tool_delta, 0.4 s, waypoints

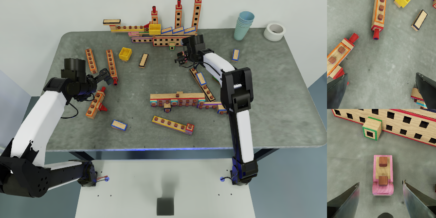R 105 763 733, -26 70 66, 93 0 36, 52. L -267 638 460, 11 79 60, 86 -38 34, 86. Camera 823, -1 88 48, 100 1 0

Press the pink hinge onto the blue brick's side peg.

R500501510499500500499 L500500500500500500499
